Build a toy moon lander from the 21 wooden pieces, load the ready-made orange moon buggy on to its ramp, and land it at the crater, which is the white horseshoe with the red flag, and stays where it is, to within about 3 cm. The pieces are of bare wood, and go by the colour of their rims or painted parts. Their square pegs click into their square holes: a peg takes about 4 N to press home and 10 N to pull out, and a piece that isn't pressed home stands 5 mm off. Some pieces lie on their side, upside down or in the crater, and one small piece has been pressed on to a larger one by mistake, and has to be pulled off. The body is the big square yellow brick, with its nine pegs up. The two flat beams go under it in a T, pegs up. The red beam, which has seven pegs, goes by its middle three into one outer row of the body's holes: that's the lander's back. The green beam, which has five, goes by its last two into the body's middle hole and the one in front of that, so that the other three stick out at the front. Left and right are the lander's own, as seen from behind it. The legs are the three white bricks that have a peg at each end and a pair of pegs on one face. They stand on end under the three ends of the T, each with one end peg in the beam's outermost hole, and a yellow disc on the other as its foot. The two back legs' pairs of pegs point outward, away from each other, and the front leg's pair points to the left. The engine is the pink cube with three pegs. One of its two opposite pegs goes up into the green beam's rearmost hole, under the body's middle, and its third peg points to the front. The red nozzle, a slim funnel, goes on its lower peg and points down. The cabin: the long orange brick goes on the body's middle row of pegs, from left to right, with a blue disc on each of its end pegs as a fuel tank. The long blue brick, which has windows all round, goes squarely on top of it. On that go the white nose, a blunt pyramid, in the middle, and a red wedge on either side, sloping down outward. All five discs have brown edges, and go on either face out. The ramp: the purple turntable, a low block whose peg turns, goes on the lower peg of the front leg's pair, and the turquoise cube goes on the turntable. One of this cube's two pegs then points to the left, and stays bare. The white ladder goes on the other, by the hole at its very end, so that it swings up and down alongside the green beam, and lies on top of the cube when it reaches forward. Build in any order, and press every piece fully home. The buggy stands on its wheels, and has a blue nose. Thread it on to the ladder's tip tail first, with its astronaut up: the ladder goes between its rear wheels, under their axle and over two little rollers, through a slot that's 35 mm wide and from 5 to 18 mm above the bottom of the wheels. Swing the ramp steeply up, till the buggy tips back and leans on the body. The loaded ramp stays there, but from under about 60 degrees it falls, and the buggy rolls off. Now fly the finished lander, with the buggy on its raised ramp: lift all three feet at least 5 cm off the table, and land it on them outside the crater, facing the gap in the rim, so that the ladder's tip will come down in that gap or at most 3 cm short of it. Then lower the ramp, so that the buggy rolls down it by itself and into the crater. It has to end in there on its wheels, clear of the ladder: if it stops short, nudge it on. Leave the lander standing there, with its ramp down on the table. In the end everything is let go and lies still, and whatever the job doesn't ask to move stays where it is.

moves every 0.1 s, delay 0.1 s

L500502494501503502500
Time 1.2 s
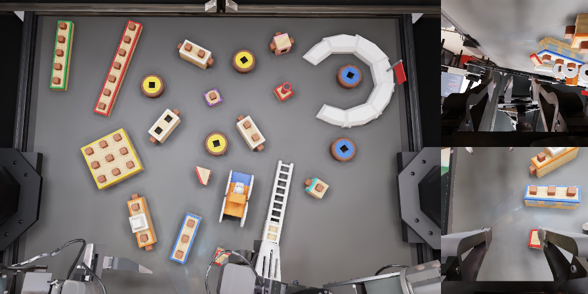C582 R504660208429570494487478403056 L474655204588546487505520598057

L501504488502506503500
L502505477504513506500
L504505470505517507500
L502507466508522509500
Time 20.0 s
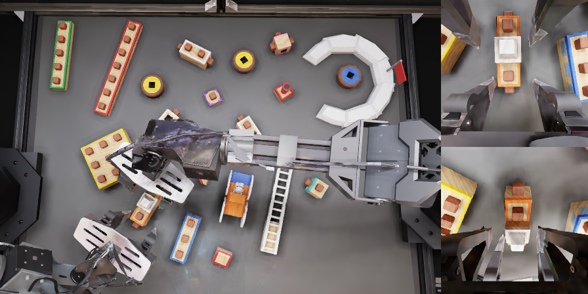C582 R468669244479592468413498550056 L465677232518595527586499449055

R502509492 L495506506
R502509492 L495506505
R502508492 L496505505
R502508492 L495505506
R502508493 L496504505
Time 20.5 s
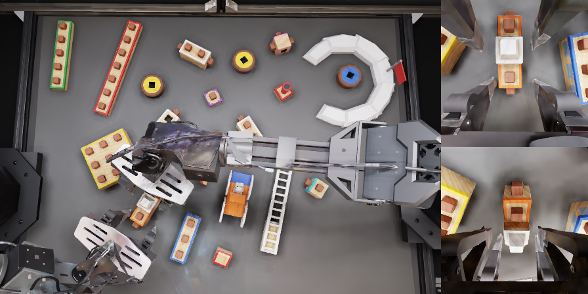C582 R468670243480592468413499549056 L464677232517595528586500449055

R501504496 L497503503
R501503499
hold
hold
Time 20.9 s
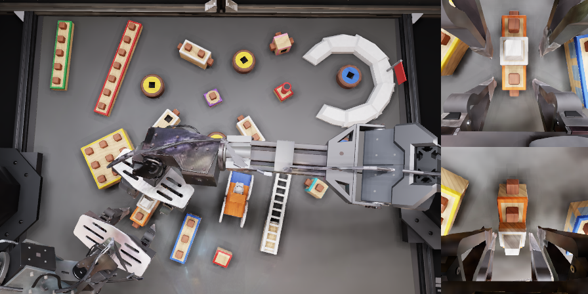C582 R468671242481593467413499549056 L463678233516595528586500450055

hold
L500500500500500501460
L500500500500500501460
L500500500500500501460
L501500500500501500469
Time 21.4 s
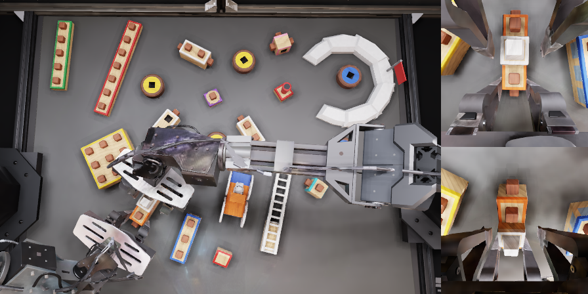C582 R468671242481593467413499549056 L463678233515595528587501450031

L501500500500501500469
L502499499499500500469
hold
L502499499
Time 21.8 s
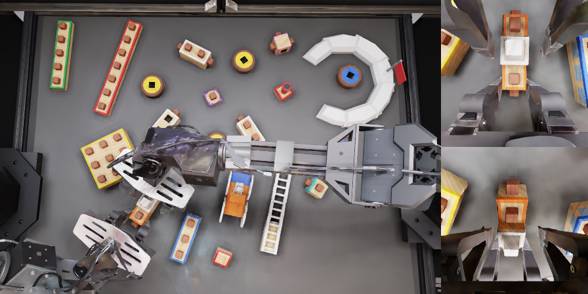C582 R468671242481593467413499549056 L463678233515595528586502450031

hold
L502499499
hold
L501499499
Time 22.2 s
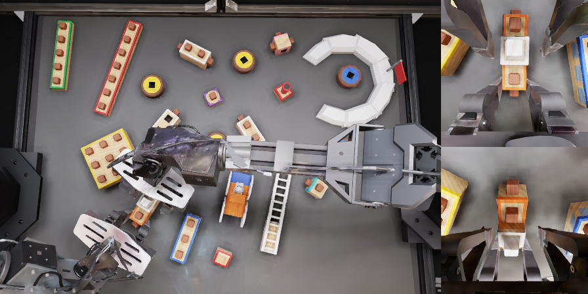C582 R468671242481593467413499549056 L463678233515595528587501450031

L501499499
R500500500501500500460
R500499500501500500460 L501499500501501499490
R499497500500501501460 L497503500501501501490
R498495500500500501470 L492508502501500503490
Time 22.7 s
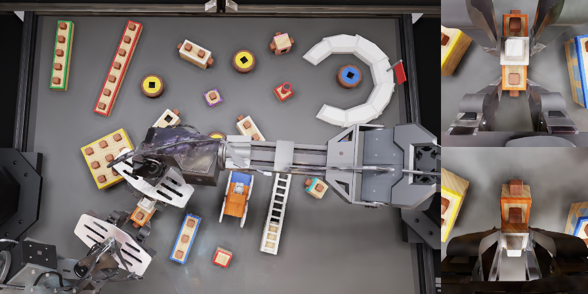C582 R468671242481593468413499549031 L463678233515595527586501450031

R497489498500500502470 L490509502501500503490
R495484498500500503470 L489511503501499504490
R492476497500500505490 L488512503501499504490
R489469497500500507490 L486513503501499505490
R488463496499500508490 L486514503501499505490
R486457495499500510490 L486514503501499505490
R485451495499501511490 L486514503501499505490
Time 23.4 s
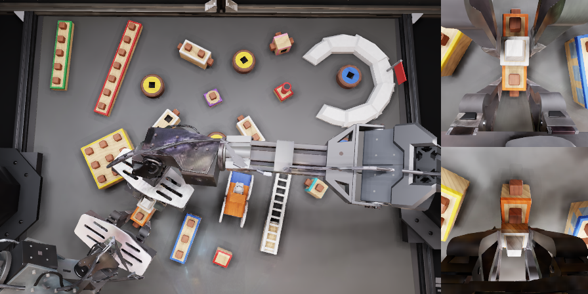C582 R468671242481593468413499549031 L463678233515595527586501450031

R483445495499501512490 L486513503501499505490
R484441495499500512490 L486514503501499505490
R483437494499500513490 L486513504501499505490
R484441497500500512490 L488511503501500504490
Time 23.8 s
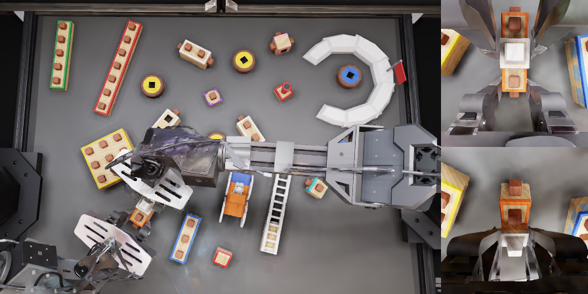C582 R467669241480592467413498549030 L463679233515595527586501450031

R486444498500500512490 L490508502501500503490
R499437506501501504490 L496501500501500501490
R511427513501500497490 L501495500501500499490
R508432511 L498498499
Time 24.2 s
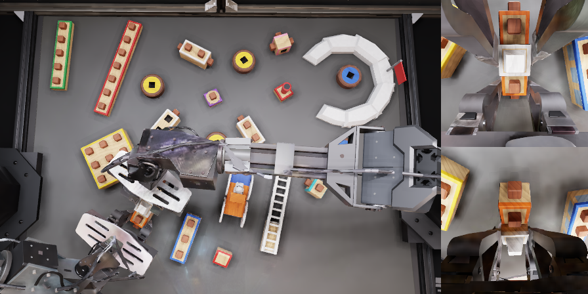C582 R469662240484593467412502548030 L465677234517594528586499449031

R503449511501500503490 L492505499
R499476508501501503490 L494503499
R499486504 L493503499
R498487502500501503490 L494503499
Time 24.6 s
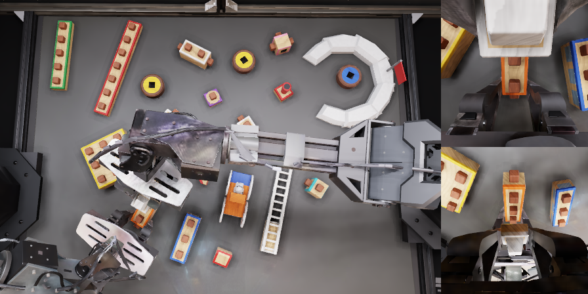C582 R470652243483593467412501548030 L465677233516595528587500450031

R498488501 L494503499
R498490501 L495503500
R500494501 L497501500
hold
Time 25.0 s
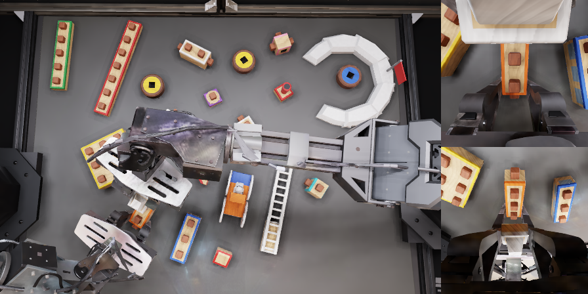C582 R469649243481593468413499549030 L464678233515595528586501450031

hold
hold
hold
hold
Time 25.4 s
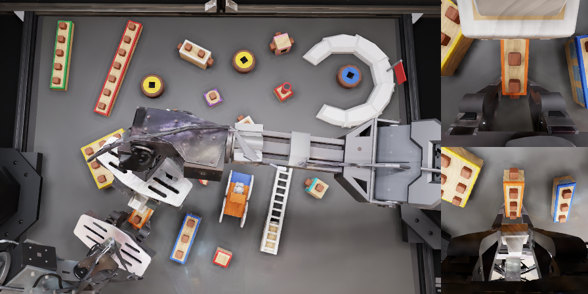C582 R469649243481593468413499549030 L463678233515595528586501450031

L500500500500500500514
L500500500500500500509
L500500500500500500507
hold
hold
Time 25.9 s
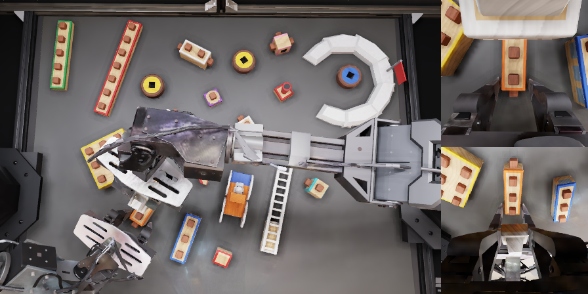C582 R469649243481593467413499549030 L463678233515595528586501450040

hold
L500492498500500500510
L500484496500500499510
L498468492498496497507
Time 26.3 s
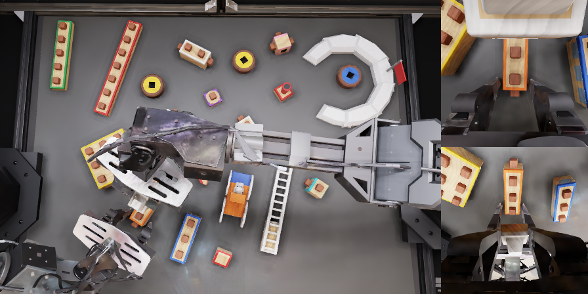C582 R469649243481593467413499549030 L462677233514595529587503450049

L498455487496493495500
L496446487491482492500
L493442487488473489500
L491445489485468488500
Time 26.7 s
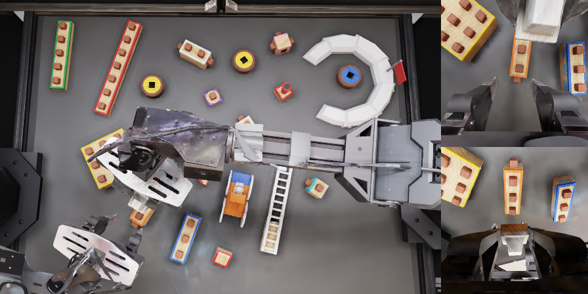C582 R469649243481593467413499549030 L459662230515595526595494469050

L489449490484468488500
R502501496499499500490 L488452491484468489500
R504503490498497501490 L486454491484468490500
R509505483496494502490 L487460492485473492500
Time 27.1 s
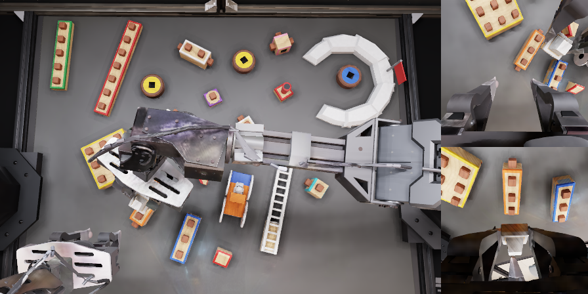C582 R470650243481592466412500548030 L453646228518597517597480512050

R513508476494492502490 L488466493487478493500
R520510468492491503490 L493472493490484494500
R526513461491489504490 L495477494492488495500
R527515462491491504490 L499485495495494497500
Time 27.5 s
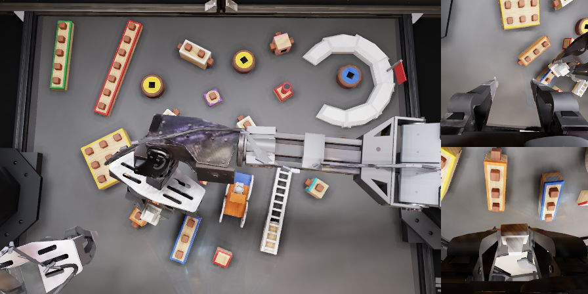C582 R477653235482588457408500539030 L448638227521597510590477537050

R527518467492493503490 L502490496497498498500
R523521476494496502490 L504492496498500498500
R519522481496497501490 L505493497498500498500
R513523486498498500490 L505494497498500498500
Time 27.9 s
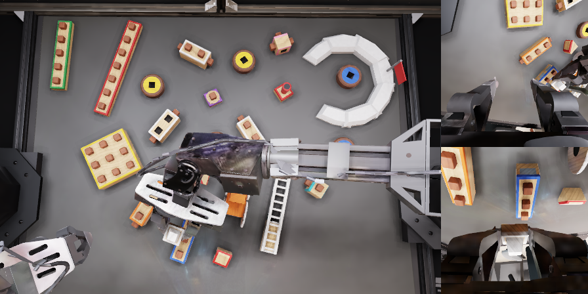C582 R485658227482584449406499533030 L448637226520597509590478538050

R508522489 L505493497498500497500
R505520492 L504495498
R503518493 L503497499
R503516494
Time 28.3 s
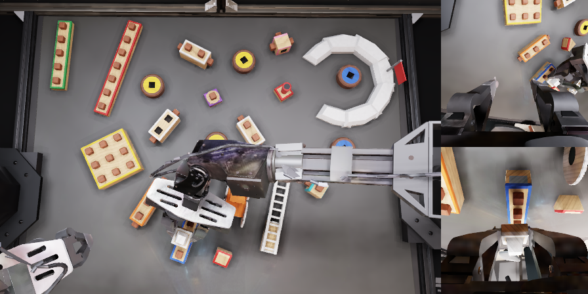C582 R486663226481584449406498533030 L449636226523597508589476539050

R503516494
R503515494
R503514494
R504514494499498498490
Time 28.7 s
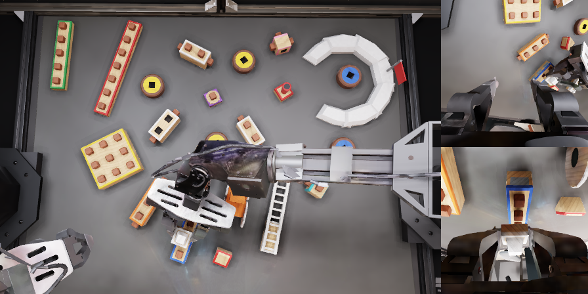C582 R486663226480583449406498533030 L449636226523597508589476539050

R504514494499498498490
R503514494499499497490
R502512495
R502508496
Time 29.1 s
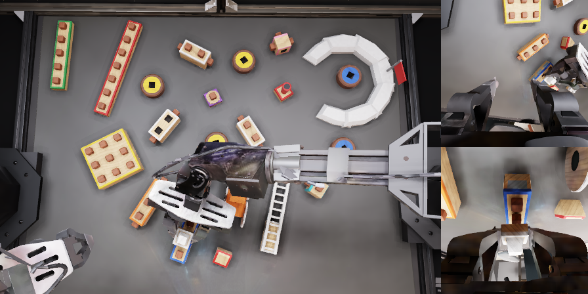C582 R487666225482583448405499532030 L449636226523597508589476539050

R500502499
hold
hold
hold
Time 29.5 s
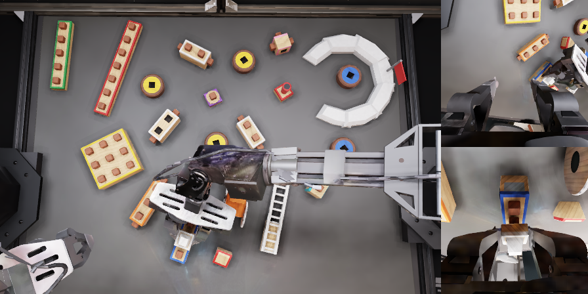C582 R487667224483583448405500531030 L449636226523597508589476539050

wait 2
R499500500498500502490
R499500500496500503490
R500502501495501502490
R500502502496502502490
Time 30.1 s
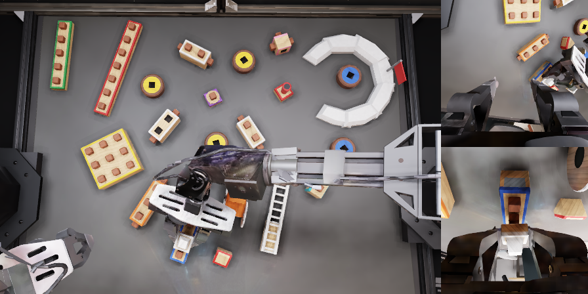C582 R487667223481581444405499531030 L449636226523597508589476539050

R500502504
R500502505
R501501504
R501500504
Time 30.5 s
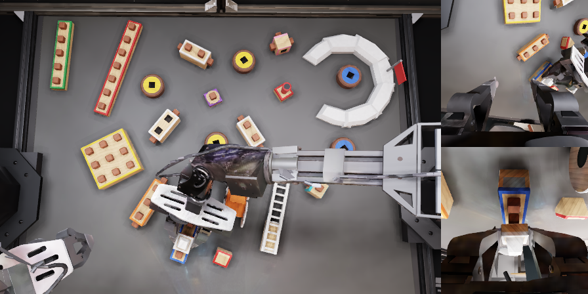C582 R487667223480580443405499532030 L449636226523597508589476539050

R501501504
R500500504
R500499503
hold
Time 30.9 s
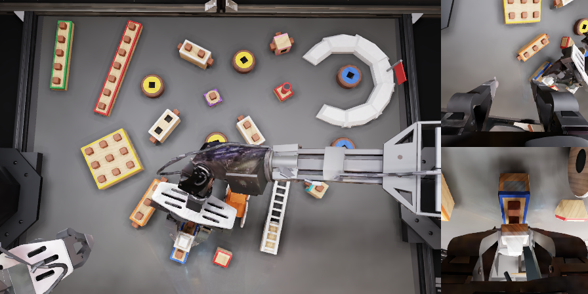C582 R487668224479580443405499532030 L449636226523597508589476539050

hold
hold
hold
R499498500
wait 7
R499498501
R499498501
hold
hold
R499499500
R499501501
R500503500499500499490
R500505501
R501508500
R500508500
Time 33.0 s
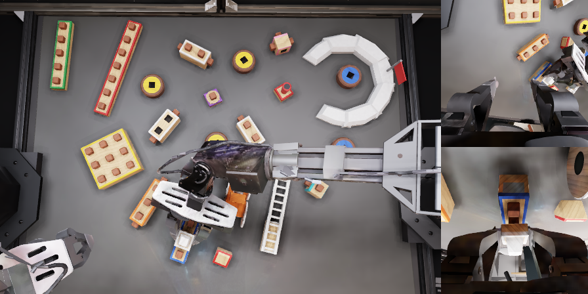C582 R487667224479579443405499532030 L449636226523597508589476539050

R502509500
R501508500
R502508500
R502508500
R502508499
R502508500
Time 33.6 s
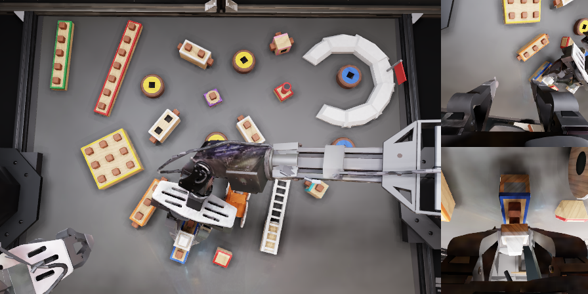C582 R487668224479579442405499532030 L449636226523597508589476539050

R502506500
R501503499
R501502500
hold
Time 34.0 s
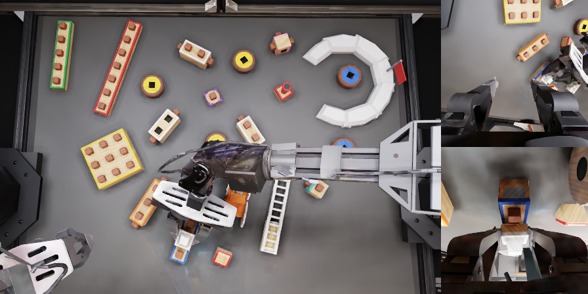C582 R487669224480579442405500532030 L449636226523597508589476539050

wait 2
R502506501500500499490
R503511502
R503512502500500498490
R504513501
R505515501500500497490
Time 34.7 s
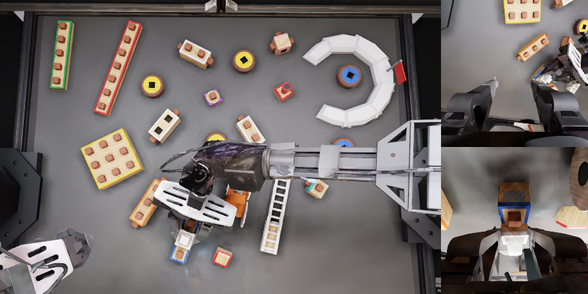C582 R487670224480579442406500533030 L449636226523597508589476539050

R505517502500500497490
R506518502500501496490
R505517502501501497490
R506517501501500497490
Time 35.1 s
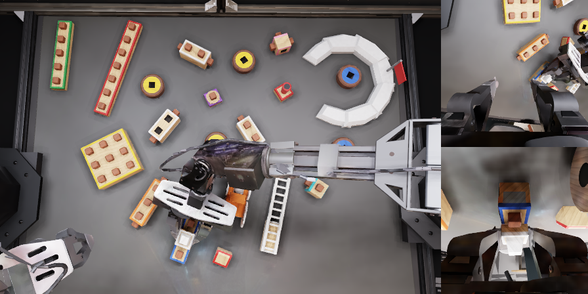C582 R487670224479578441406500533030 L449636226523597508589476539050

R504512501
R502509501501500498490
R502509501
R504513501
R503511501
R504511501
R503511501
R504512500
R504512501
R503511501
R503511501
R504511501
R504512501
R503512501
R504512501
R503511501
R504511501
R505514501
R505515502501500499490
R506517502
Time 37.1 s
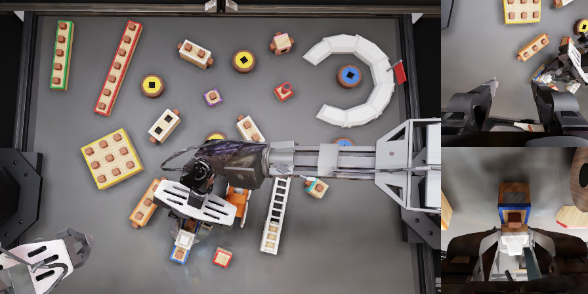C582 R487670224479577440406500533030 L449636226523597508589476539050

R506519502
R506518502500501496490
R505517502499501495490
R505517502500500493490
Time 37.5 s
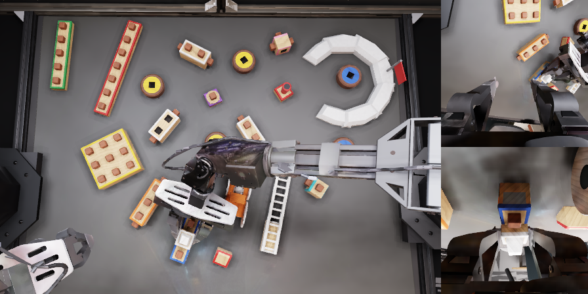C582 R487670224478576439406499533030 L449636226523597508589476539050

R506517501503500492490
R506517503505500494490
R507516502506499498490
R505513502503499499490
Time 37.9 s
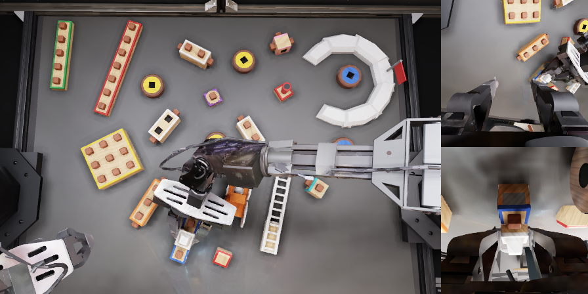C582 R487671224480578440406502534030 L449636226523597508589476539050

R503510501501500499490
R503510502
R503510501
R503509501
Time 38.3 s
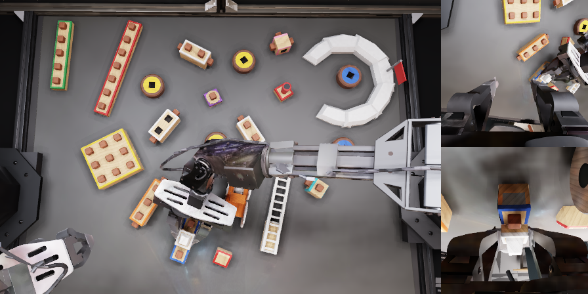C582 R487671224479577440406501534030 L449636226523597508589476539050

R504511501
R503510501
R503509500
R503510500
R503510501
R503510501
R504510501
R504510501
R503510501
R503510501
R501504500501500500490
R500499498
R499499499500500500514
R500501500500500500509
R499499500500500500507
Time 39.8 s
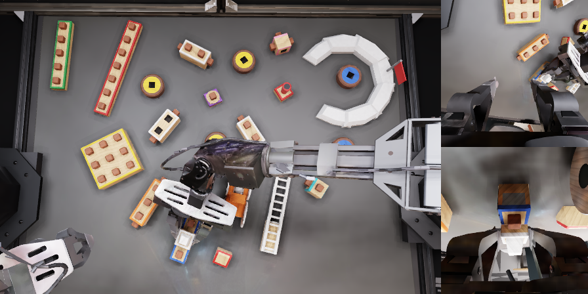C582 R487671224479577440406501534039 L449636226523597508589476539050

hold
hold
hold
R501493505500500500511 L501501500499496500506
R502487509500500500511 L502502500498492500506
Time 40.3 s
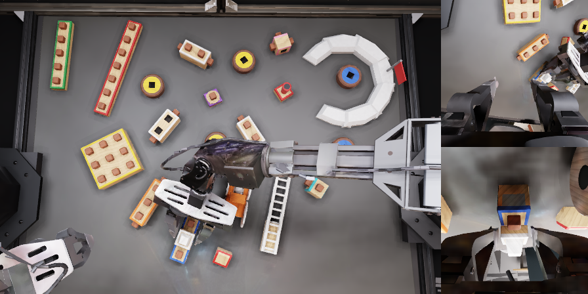C582 R487671224480577440406502534043 L449636226523597508589476540052

R507472514502498502507 L505502500496485500500
R509458521503496505500 L507503500494480500500
R521443520508488511500 L511503500492474499500
R532437519512481515500 L514504500490469498500
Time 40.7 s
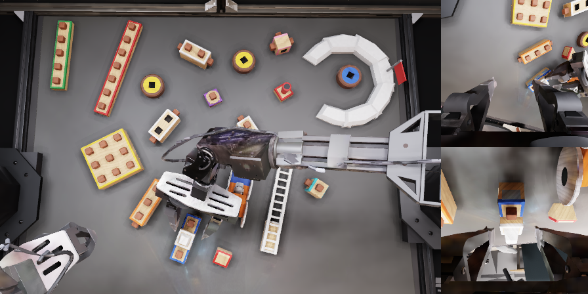C582 R491662230481579442404497527049 L450638226520598507577479560055

R540435514515476518500 L515504500490466498500
R545439512517474519500 L515504500490466498500
R549445511518473518500 L515504499490466498500
R551450511519473518500 L516504501490466498500
